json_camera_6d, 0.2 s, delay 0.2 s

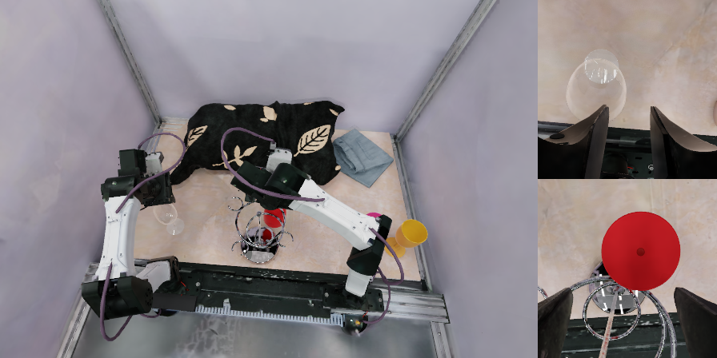R 8 49 815, 5 -15 99, 99 16 -3, 89. L -332 65 891, 8 3 100, 99 -12 -8, 33. Camera 1000, 1 -54 -84
{"right": {"position": [0.008, 0.049, 0.815], "rotation": [0.158, -0.975, -0.154, 0.986, 0.164, -0.030], "gripper": 0.089}, "left": {"position": [-0.332, 0.065, 0.891], "rotation": [-0.122, -0.992, 0.036, 0.989, -0.124, -0.075], "gripper": 0.033}}

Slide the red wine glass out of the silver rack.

{"right": {"position": [0.021, 0.049, 0.812], "rotation": [0.112, -0.978, -0.176, 0.988, 0.128, -0.082], "gripper": 0.089}, "left": {"position": [-0.328, 0.067, 0.886], "rotation": [-0.129, -0.990, 0.057, 0.986, -0.134, -0.097], "gripper": 0.034}}
